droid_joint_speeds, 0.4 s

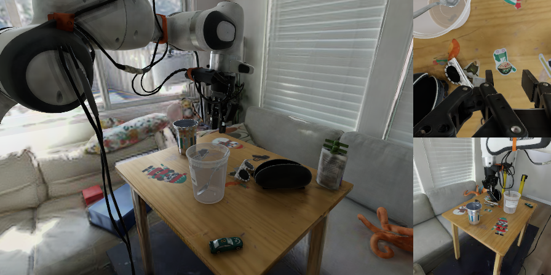R joints -6 23 11 -71 -4 87 16, 641 24 153, -13 0 -99, 19 98 -2, 40. Camera 132 -453 413, 64 67 -39, 72 -70 -2

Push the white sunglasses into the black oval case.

[-0.17, 0.17, 0.04, 0.05, -0.08, 0.35, -0.98, 0.55]
